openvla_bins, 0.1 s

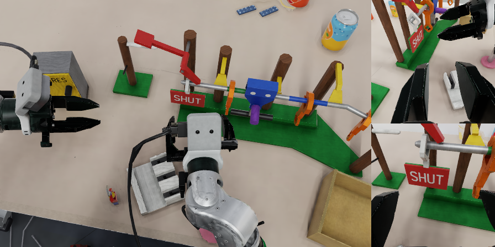R 23 -6 580, -4 -72 69, 100 -4 2, 83. L -152 -16 530, 95 -2 32, 17 87 -45, 27. Camera 662, 0 -46 -89

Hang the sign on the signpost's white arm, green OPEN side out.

127 128 130 128 128 128 255 128 128 128 128 128 128 80
